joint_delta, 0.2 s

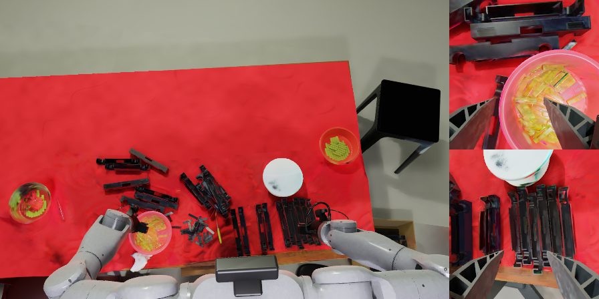R joints -89 -18 26 -103 92 12 -17, 218 -262 156, 26 24 -94, 2 -97 -24, 50. L joints 79 -34 -30 -66 -49 26 -10, 278 386 74, 19 -7 -98, -42 -91 -2, 59. Camera 49 30 1524, 34 0 -94, -6 -100 -1

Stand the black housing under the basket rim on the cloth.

R500500500500500500500501 L521545510549576438401501
